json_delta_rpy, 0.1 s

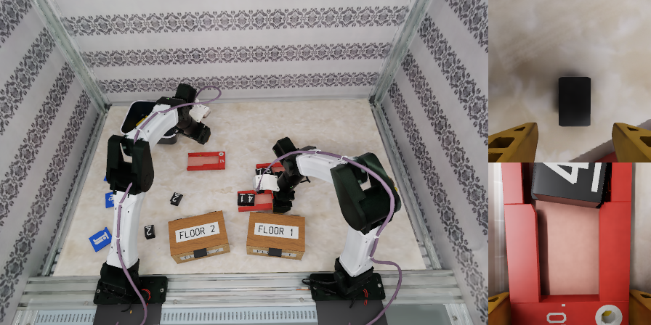R 279 -119 16, -2 34 -94, 100 6 0, 70. L 527 147 53, 33 -17 -93, -45 -89 0, 48. Camera -167 -41 893, 56 2 -83, -1 -100 -3

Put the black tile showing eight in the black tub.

{"right": {"grip": 0.66}, "left": {"position": {"x": 1.5, "y": -0.5, "z": -4.7}}}
